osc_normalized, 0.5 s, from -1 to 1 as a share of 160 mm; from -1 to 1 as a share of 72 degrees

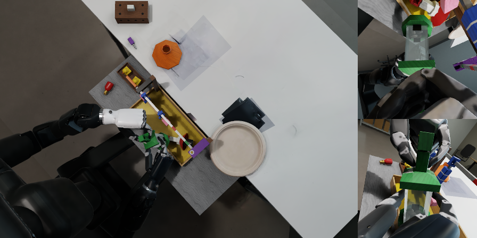R 374 10 88, 33 93 -18, 86 -22 45, 40, tips -14 80 179, -17 138 189, -23 87 125, -40 84 125, -57 84 116. L 362 24 130, -5 -89 -45, 90 -23 37, 17, tips 21 100 168, 22 144 173, 26 104 118, 46 107 114, 62 108 107. Camera 437 -63 1102, 6 8 -100, 80 -61 0

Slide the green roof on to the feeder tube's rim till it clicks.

[0.002, -0.004, -0.001, 0.000, 0.000, 0.001, 1.00, 0.000, 0.000, 0.000, 0.000, 0.000, 0.000, 0.000, 0.000, 0.000, 0.000, 0.000, 0.000, 0.000, 0.000, 0.000, 0.004, 0.001, -0.014, 0.002, 0.001, 0.001, 0.43, 0.000, -0.012, 0.003, 0.000, 0.010, 0.002, 0.000, 0.000, 0.000, 0.000, 0.000, 0.000, 0.000, 0.000, 0.000]
